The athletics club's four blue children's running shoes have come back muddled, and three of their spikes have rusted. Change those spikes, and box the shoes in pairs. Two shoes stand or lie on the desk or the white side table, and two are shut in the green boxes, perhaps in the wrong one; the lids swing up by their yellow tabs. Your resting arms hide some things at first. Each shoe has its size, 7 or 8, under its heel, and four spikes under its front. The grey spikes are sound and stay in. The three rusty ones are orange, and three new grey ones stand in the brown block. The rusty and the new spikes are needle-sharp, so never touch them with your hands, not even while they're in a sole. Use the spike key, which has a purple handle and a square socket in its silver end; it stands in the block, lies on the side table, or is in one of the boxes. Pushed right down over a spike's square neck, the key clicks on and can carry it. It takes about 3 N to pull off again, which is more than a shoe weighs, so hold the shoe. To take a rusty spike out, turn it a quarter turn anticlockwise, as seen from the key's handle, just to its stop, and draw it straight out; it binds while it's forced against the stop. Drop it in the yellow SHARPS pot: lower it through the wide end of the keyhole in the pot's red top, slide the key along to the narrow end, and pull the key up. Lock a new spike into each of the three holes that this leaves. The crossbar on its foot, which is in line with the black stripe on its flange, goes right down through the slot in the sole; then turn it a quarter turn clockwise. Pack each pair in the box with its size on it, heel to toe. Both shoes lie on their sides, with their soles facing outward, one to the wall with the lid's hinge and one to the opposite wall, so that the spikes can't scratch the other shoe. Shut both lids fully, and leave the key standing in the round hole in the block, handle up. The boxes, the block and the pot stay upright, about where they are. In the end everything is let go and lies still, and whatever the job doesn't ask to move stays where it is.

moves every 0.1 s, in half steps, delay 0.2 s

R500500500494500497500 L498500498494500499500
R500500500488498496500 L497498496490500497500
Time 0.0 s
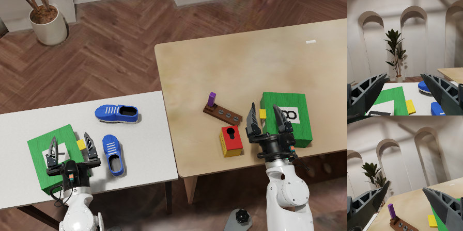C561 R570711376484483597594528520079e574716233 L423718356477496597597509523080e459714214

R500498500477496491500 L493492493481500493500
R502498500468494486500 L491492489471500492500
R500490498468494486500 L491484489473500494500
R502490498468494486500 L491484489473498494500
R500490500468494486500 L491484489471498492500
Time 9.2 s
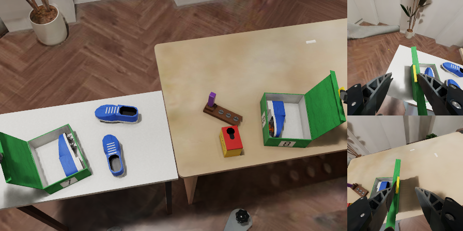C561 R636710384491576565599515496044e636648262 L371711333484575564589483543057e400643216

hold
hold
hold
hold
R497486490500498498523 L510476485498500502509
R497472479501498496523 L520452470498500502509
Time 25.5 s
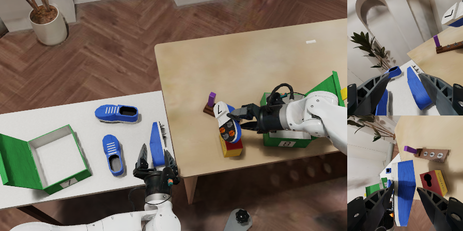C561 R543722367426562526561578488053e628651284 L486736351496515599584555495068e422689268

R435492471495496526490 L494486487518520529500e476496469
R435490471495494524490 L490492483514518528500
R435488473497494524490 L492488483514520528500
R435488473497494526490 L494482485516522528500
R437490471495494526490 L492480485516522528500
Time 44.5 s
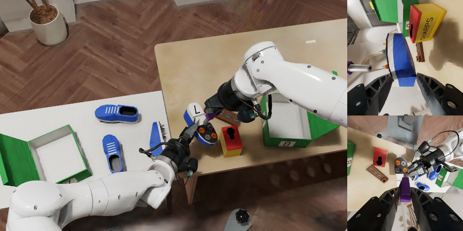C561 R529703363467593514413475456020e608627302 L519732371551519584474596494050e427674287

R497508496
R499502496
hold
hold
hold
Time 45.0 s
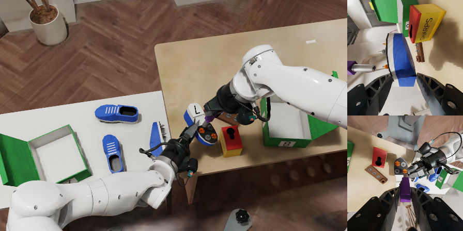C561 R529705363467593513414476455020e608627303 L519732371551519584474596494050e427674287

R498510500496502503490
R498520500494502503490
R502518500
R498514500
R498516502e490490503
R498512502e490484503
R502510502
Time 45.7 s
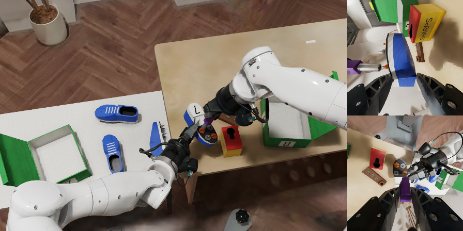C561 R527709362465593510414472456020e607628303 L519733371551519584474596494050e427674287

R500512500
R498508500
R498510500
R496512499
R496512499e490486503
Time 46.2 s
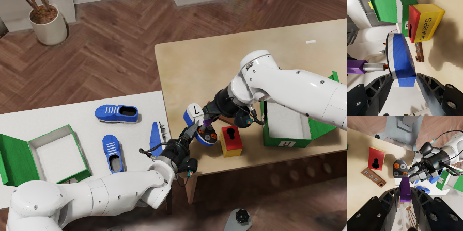C561 R528711362466593511414473456020e606626304 L519733371551519584474596494050e427674287

R496510497e488482502
R498504498
hold
hold
hold
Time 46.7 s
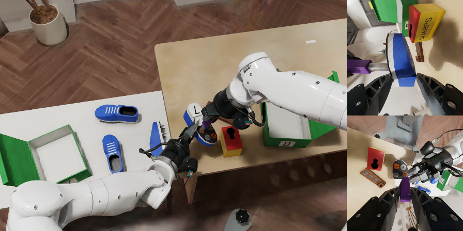C561 R527712362466593511414473456020e605625304 L519733371551519584474596494050e427674287

R498502500502486502490
R498502500508470503490
R500502498508468503490
R500502498508468503490
R500502498507466505490e496496501
R500502498505466505490e490484501
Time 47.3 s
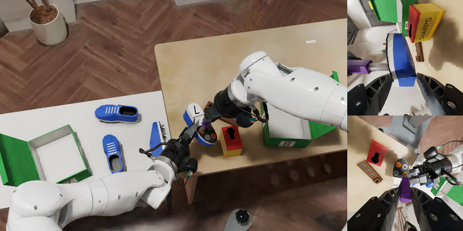C561 R527712362462592509428476435020e606627304 L519733371551519584474596494050e427674287

R500500498508466501490
R500500498508466501490
R500502498508466503490
R500502500508466503490e479480505
R500502500508466503490e477478507
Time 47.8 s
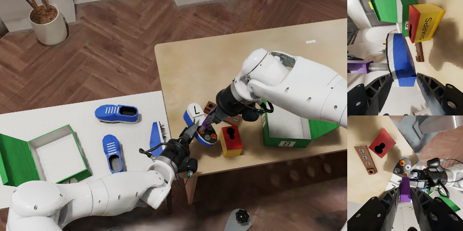C561 R527712362458591503453481414020e604626305 L519733371551519584474596494050e427674287

R500502498508464501490
R500500498508466501490
R500502498508466503490
R500502498508464503490
R498502498508466503490
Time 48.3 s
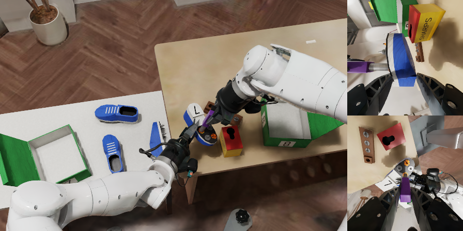C561 R527712362456590496484488402020e600623307 L519733371551519584474596494050e427674287

R498502500508466501490
R498502500508464503490
R498502500508466503490
R498502498508466503490
R498502498510464503490
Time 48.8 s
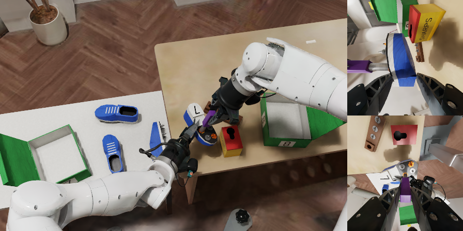C561 R527712362456589489517496402020e596624309 L519733371551519584474596494050e427674287

R498502500510466503490
R498502500508466501490
R498502500508466501490
R498502500506480503490
R498500500
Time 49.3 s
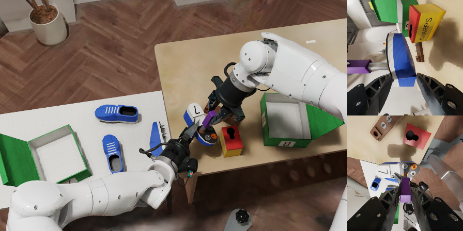C561 R527712362459589482548504412020e593625310 L519733371551519584474596494050e427674287

R500496500498504500490
R502490502498508500490
R502484502
R504482501 L498504498
R504478503 L498506498
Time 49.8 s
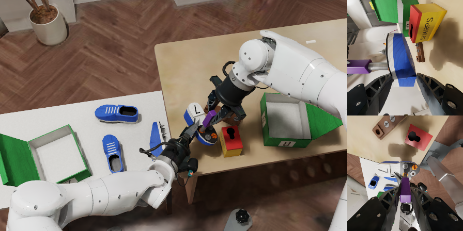C561 R528711362459589482547504412020e592624311 L519732372552519584474596494050e427674287

R506474503 L498506498
R507468507 L498506498
R511462510 L498504498
R522474513501514494490 L498504500
R532490516501526490490
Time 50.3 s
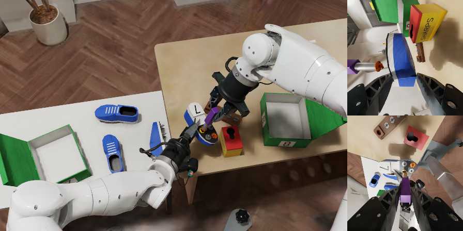C561 R529705362459589481548504412020e594622309 L519732371552519584474596494050e427674287

R542512516502532486490
R546524516502534484490
R547540514500532484490
R545550514500530486490
R527534508499518492490
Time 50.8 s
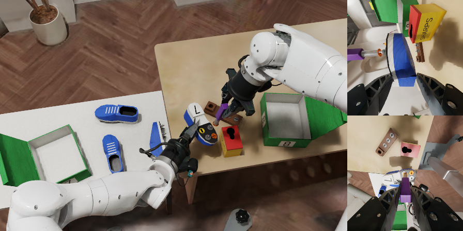C561 R539708366467594492523500403020e597620307 L519732371551519584474596494050e427674287

R522530505499516492490
R523532509501518492490
R526534505501516492490
R520522505501512494490
R514518504499510496490
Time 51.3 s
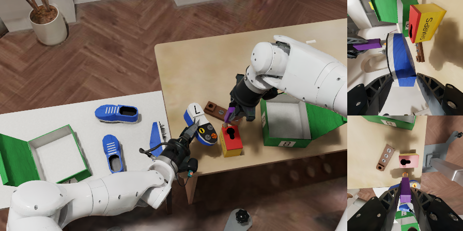C561 R545717368474597497507499400020e597621307 L519732371551519584474596494050e427674287

R513516506501510496490
R513516508501510496490
R510512503501508496490
R511514506501508496490
R509512505501506496490
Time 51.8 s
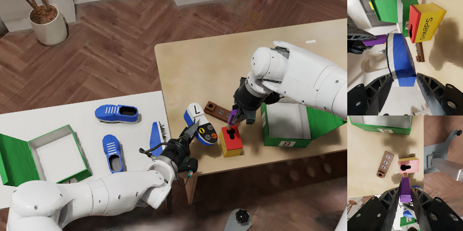C561 R548721368478597499499499400020e598622307 L519732371551519584474596494050e427674287

R511512506501508496490
R507508505500506498490
R506504503
R504500503
R501500504
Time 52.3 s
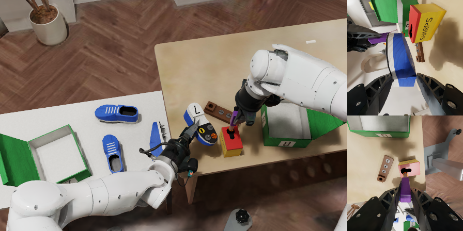C561 R550724369480598499495498400020e597623308 L519732371551519584474596494050e427674287

R501500504
R502500502
R502498502
hold
R501512504502500498490
R503524506
R504528503
R502524502
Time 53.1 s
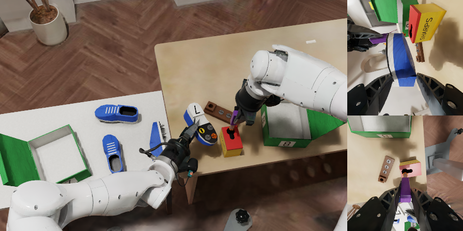C561 R550726370480598501494499400020e597624308 L519732371551519584474596494050e427674287

R500518502
R500516500
R500514500
R500514500
R500516500
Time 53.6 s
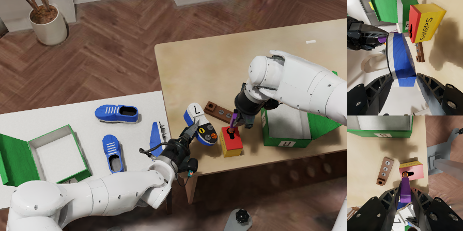C561 R550730370480598500494499400020e596627309 L519732371551519584474596494050e427674287

R498518500
R498516498
R499516496
R499510490
R500506482
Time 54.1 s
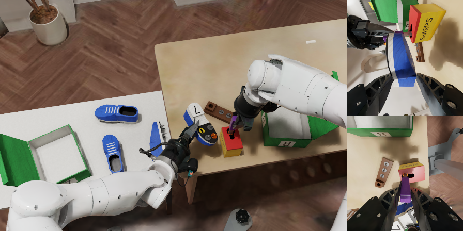C561 R551734370481598501494500400020e597628310 L519732371551519584474596494050e427674287

R505502480
R505500480
R504498482
R504498486
R503492494
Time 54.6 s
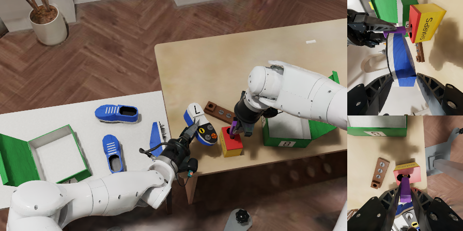C561 R551735365480598500494499400020e599627309 L519732371551519584474596494050e427674287

R502488498
R502480500
R502476498
R502462500
R500454500
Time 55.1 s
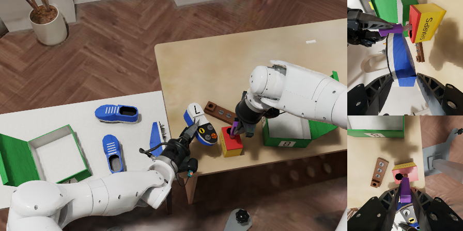C561 R551731364480598501494499400020e600625307 L519732371551519584474596494050e427674287

R506470519502508498490
R510490532502516498490
R516504549500524500490
R520510561500532500490
R524520566500534500490
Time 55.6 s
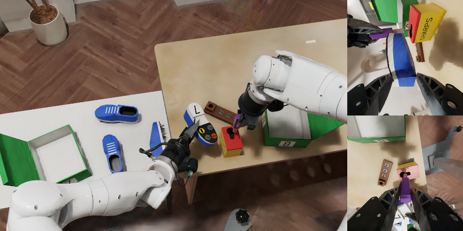C561 R553725370481598503484500401020e599624307 L519732371551519584474596494050e427674287

R520524559500532500490
R513518536500520498490
R508514529500516498490
R508514533500516500490
R510516534500516500490
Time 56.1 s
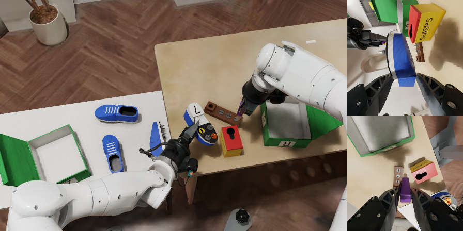C561 R557729382482598507460499408020e595631311 L519732371551519584474596494050e427674287

R507514525500514500490
R502508512500506500490
R501510506
R499514504500502500490
R500516502
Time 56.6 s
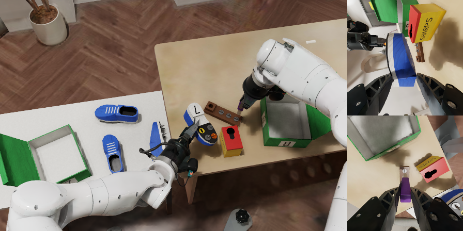C561 R559732388483598509452500412020e592635314 L519732371551519584474596494050e427674287

R500514502
R499514504500502500490
R497516504
R498510502
R498504502
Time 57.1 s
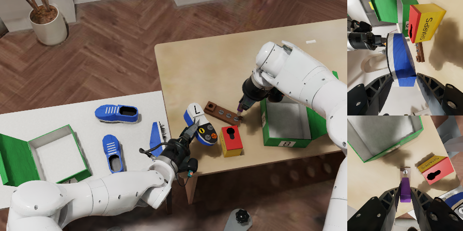C561 R560736388483598509450500413020e591637314 L519732371551519584474596494050e427674287

hold
hold
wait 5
R498512500
R496524497500496500490
R498526498
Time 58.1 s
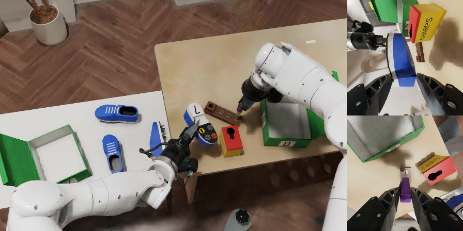C561 R559737389483598509450500413020e590638315 L519732371551519584474596494050e427674287

R502524500
R504520501
R502516500
R500514500
R500514500
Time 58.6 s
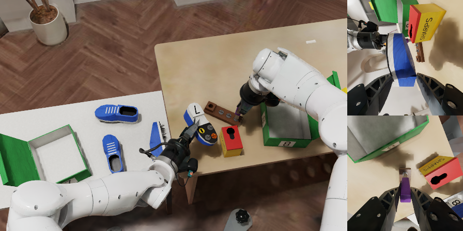C561 R559743388483598509452499412020e589641315 L519732371551519584474596494050e427674287

R500510500
R500506500
R502494498
R502484498
R502462500
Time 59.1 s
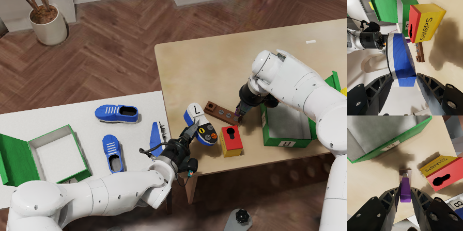C561 R559744389483598509452500412020e589641315 L519732371551519584474596494050e427674287

R504446501
R484430484499512504490
R464422465495524509490
R448412455494528513490
R444408452494530513490
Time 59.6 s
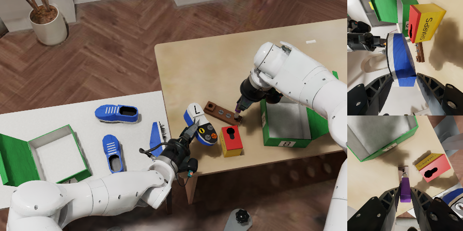C561 R555731385481598508444496417020e593634312 L519732371551519584474596494050e427674287

R442404448494530513490
R442404450494530513490e523444467
R446420452494528513490e508436471
R459438458495526505490
R463468461495522505490
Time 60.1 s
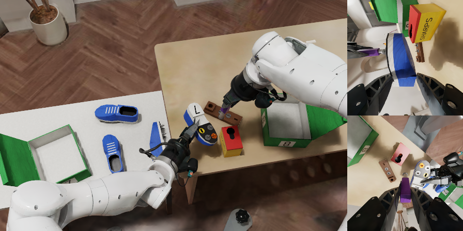C561 R540708372471595509424482438020e601623305 L519732371551519584474596494050e427674287

R468488467497518506490
R478498471496514503490e486460486
R485498480498510502490e481462489
R491506489500506500490
R495514491
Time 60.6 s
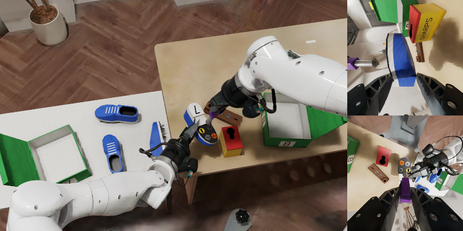C561 R531703365467594510416475452020e600614301 L519732371551519584474596494050e427674287

R493514491498502500490
R493514491498504500490e484486500
R495514493e484484500
R497512494500502500490
R495512493
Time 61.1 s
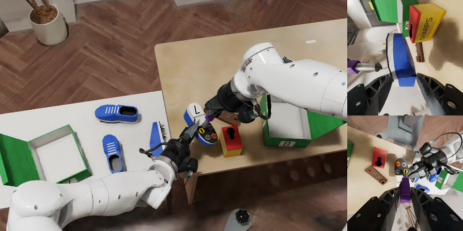C561 R529706363467594511414475455020e598611301 L519732371551519584474596494050e427674287

R499508494
R503504496
hold
hold
hold
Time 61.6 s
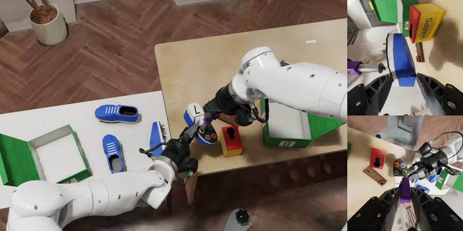C561 R528708362466593511414474456020e597611302 L519732371551519584474596494050e427674287

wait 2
R500506500498502500490
R500510498
R500512500
R498510502
R498510500
R498508502e488492502
R496510499e486490502
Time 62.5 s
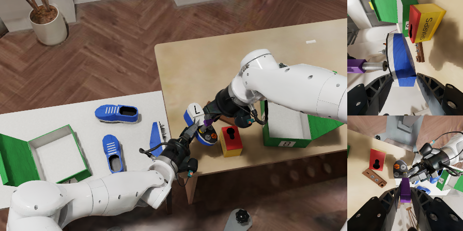C561 R528710362466594510414474457020e596611302 L519732371551519584474596494050e427674287

R498510500
R496510499
R496512499
R496508499
R498504500
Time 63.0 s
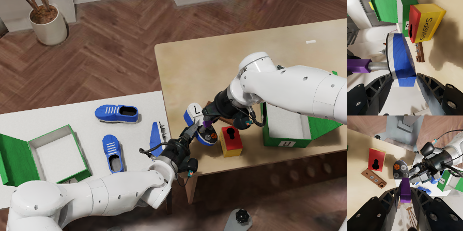C561 R528712362466594511414474457020e594611303 L519733371551519584474596494050e427674287

L502496500
L502496500
L502496500
L502496500
hold
L502496500
L502496500
L502496500
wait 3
R498502500
R498504502498500502490
R498504502486540498490
R500504498476580495490
R502502498475594491490 L504496501
R503502496473598490490 L504496499
